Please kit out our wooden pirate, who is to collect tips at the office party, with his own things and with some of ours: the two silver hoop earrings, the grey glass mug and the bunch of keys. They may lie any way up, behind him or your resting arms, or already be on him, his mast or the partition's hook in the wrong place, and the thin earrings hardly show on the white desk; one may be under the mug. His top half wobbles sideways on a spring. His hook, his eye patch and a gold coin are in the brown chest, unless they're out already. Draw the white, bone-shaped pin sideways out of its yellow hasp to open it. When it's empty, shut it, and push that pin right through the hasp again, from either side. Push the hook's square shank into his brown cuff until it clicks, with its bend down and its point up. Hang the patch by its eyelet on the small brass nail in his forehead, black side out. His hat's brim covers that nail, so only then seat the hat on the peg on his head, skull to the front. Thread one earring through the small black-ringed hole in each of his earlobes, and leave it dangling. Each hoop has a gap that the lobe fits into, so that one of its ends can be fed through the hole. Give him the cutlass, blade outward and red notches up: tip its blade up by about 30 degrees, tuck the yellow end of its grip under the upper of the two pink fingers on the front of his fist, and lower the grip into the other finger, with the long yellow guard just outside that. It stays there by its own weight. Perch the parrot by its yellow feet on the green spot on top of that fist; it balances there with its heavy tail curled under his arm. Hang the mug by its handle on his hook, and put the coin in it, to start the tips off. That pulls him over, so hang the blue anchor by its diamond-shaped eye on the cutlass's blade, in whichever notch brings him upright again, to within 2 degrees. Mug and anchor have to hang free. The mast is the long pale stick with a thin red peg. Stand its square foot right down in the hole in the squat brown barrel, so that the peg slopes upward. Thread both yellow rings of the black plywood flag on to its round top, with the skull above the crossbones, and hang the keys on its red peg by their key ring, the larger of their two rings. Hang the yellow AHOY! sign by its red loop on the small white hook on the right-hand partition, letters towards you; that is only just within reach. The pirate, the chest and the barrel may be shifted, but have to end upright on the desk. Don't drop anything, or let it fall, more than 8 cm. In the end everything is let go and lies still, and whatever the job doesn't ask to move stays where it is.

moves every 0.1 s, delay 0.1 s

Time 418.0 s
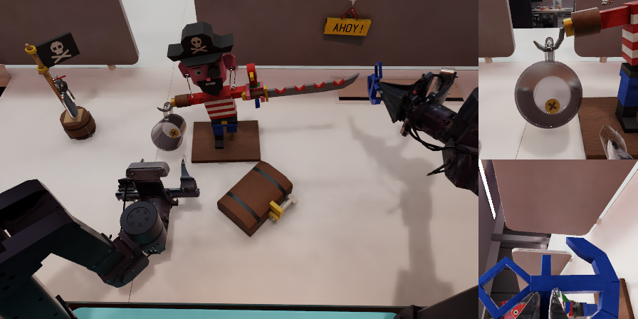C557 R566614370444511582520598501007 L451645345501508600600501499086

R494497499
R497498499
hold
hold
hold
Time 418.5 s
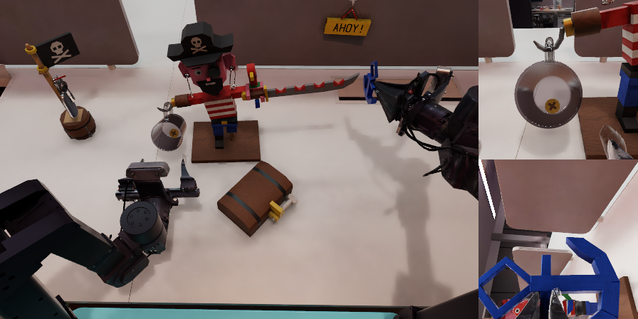C557 R564613370444511582520598501007 L451645345501508600600501499086

hold
hold
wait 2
R497501500
R493502500501500501494
R491503501
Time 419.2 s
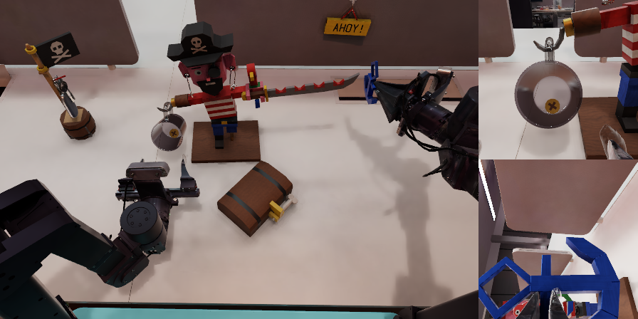C557 R564614370445511583519598500007 L451645345501508600600501499086

R491501501
R492501501501499500494
R495501501
R495501501
R494502501
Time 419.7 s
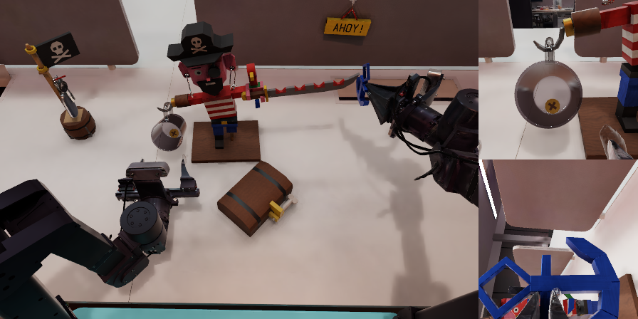C557 R560615370444510582519598501007 L451645345501508600600501499086

R494502501501499500494
R496501501
hold
hold
hold
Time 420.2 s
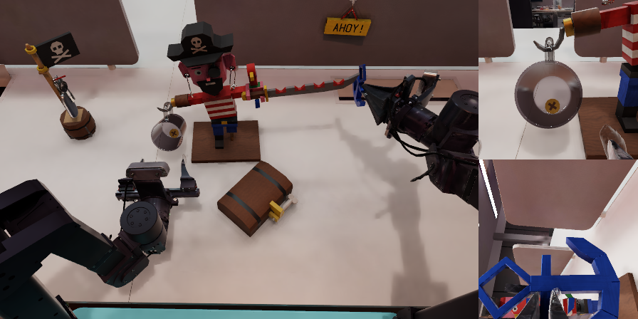C557 R559615370443510582519598501007 L451645345501508600600501499086

hold
hold
hold
hold
R499501500
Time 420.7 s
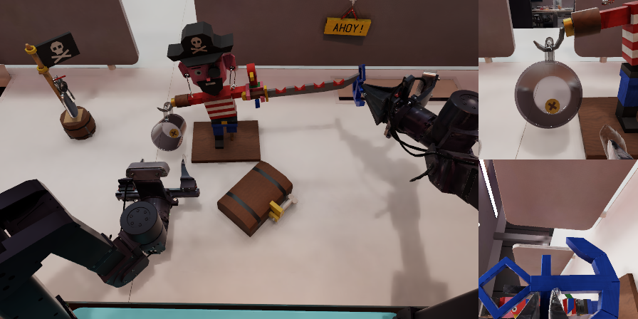C557 R558615370443509582519598502007 L451645345501508600600501499086

R497501499
R495504499
R494506500
R493507500
R493508501
R493507501
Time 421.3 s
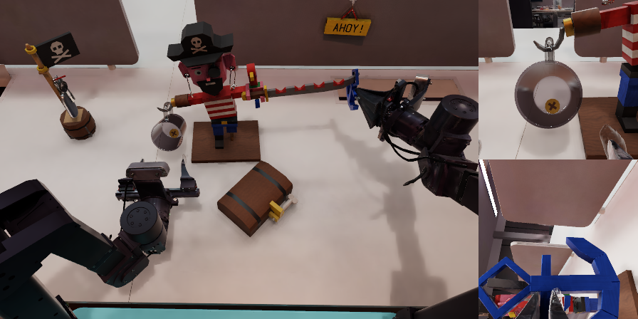C557 R555618369443510581519598501007 L451645345501508600600501499086

R493506501
R492506501
R492506501
R491504500
R491503500
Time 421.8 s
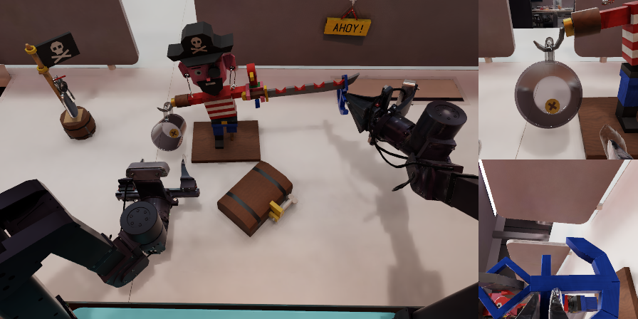C557 R551622369443510581519598501007 L451645345501508600600501499086

R490502501
R490501501
R490501501
R491502501
R490502501
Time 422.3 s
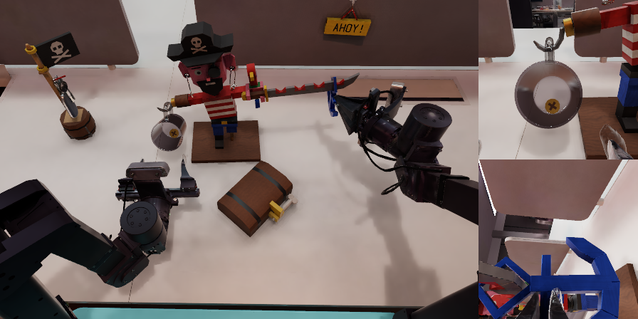C557 R546623369443510581519598502007 L451645345501508600600501499086

R490502500
R490501500
R490501501
R491501501
R492502501
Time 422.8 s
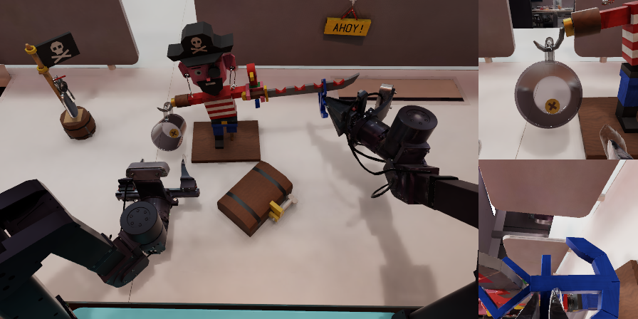C557 R540624369443510581519598501007 L451645345501508600600501499086

R496504501
R500505501
R502506501501501501494
R502505501
R502504501501500502494
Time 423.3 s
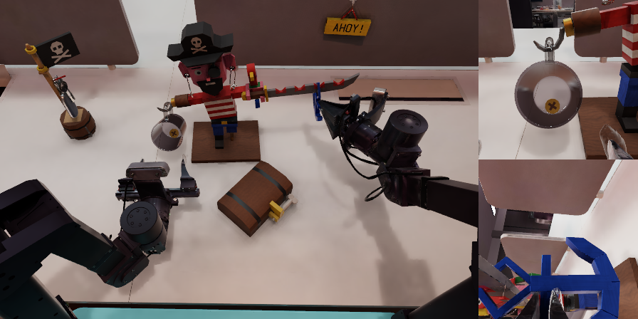C557 R539627370443509582519598502007 L451645345501508600600501499086

R502505500500500503494
R502507500499500503494
R503508500499500503494
R503508500499500503494
R503508500499500503494
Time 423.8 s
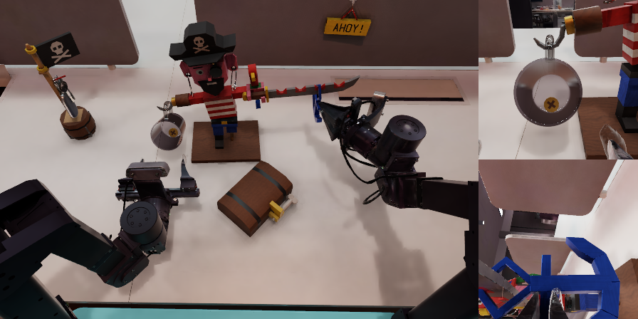C557 R539628370442506581514599503007 L451645345501508600600501499086

R502508500499500503494
R503508500499501503494
R503508499498501503494
R503509500498500503494
R503509500498500503494
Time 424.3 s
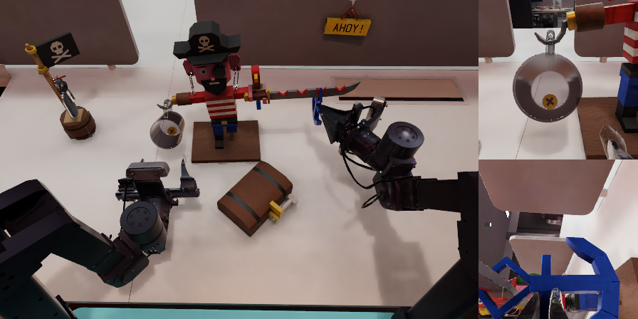C557 R540631370442503581509599504007 L451645345501508600600501499086

R503509500498501503494
R503509500498501503494
R503509500498501503494
R503509500498501503494
R503509500498500503494
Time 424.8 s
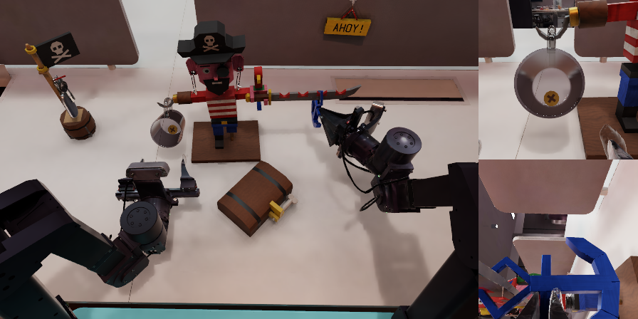C557 R540633370442500581505600503007 L451645345501508600600501499086

R503507500
R502505500
R502504500
R502505500
R502505500
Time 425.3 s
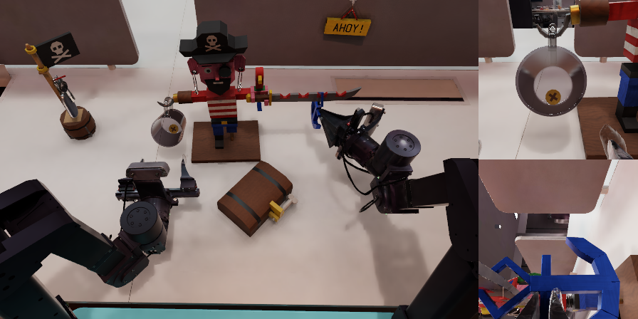C557 R540634370442499581503600503007 L451645345501508600600501499086

R501504500
R501502500
hold
hold
hold
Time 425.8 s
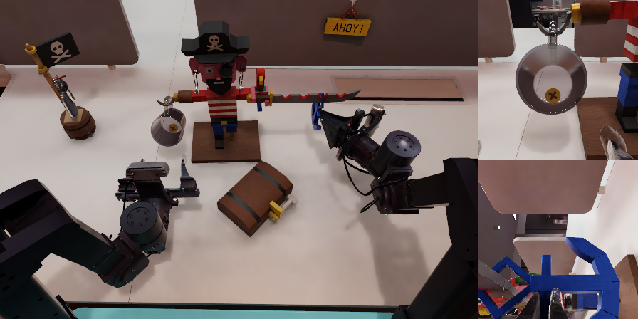C557 R541635370442500581503600502007 L451645345501508600600501499086

hold
hold
R500500500500501500514
R500500500500501500509
R499500500500500500506
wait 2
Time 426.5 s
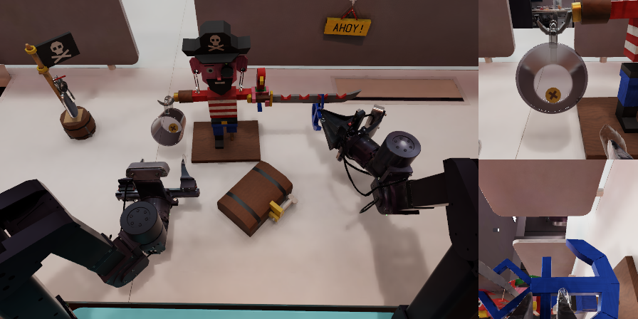C557 R541635370443501582503600501015 L451645345501508600600501499086

hold
R502499496
R505499492
R509499486
R512498482
R514498480
R513497481
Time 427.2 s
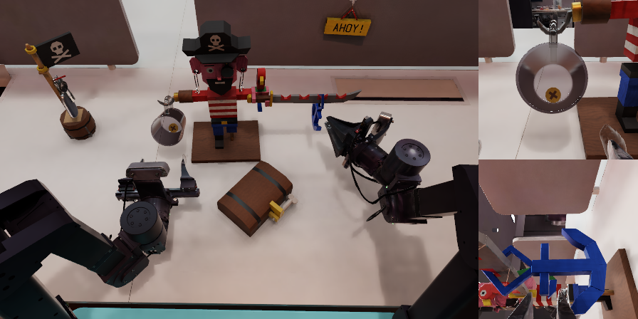C557 R546636363443501582503600500015 L451645345501508600600501499086

R510497484
R507497487
R506498489
R504498493
R503498494
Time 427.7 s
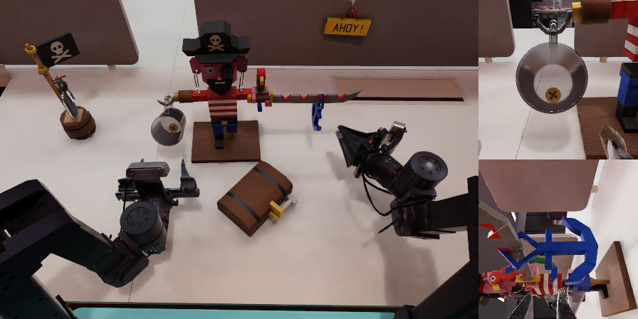C557 R549635358443501582503600501015 L451645345501508600600501499086

R504499493
R505499493
R505498493
R504498493
R502498495
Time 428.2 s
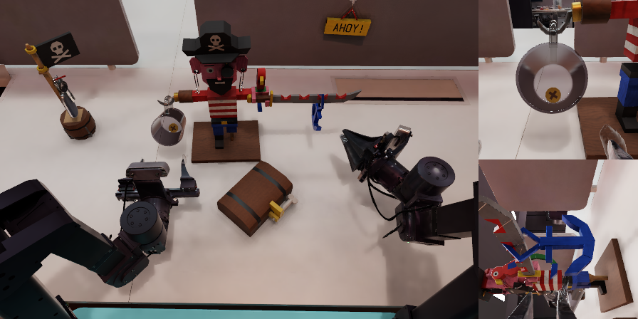C557 R552635355443501582503600501015 L451645345501508600600501499086

R500499498
hold
hold
hold
hold
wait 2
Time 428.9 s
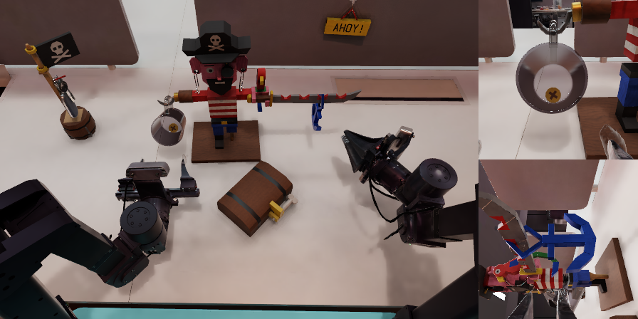C557 R552635354442500582503600502015 L451645345501508600600501499086

hold
hold
hold
hold
hold
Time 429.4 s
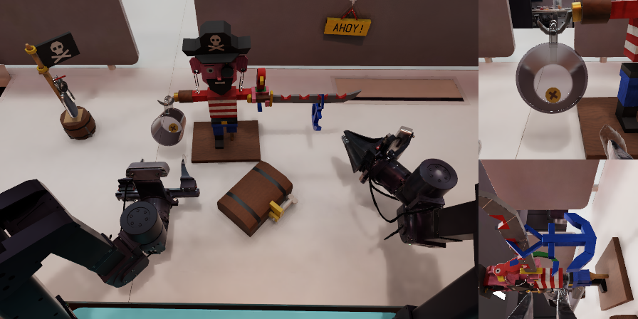C557 R552635354442500582503600502015 L451645345501508600600501499086

hold
hold
hold
hold
hold
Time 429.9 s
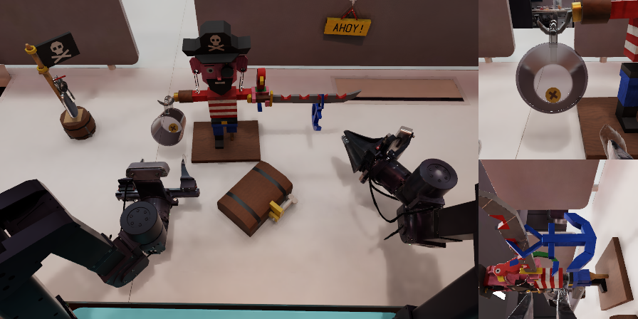C557 R552635354442500582503600502015 L451645345501508600600501499086

done
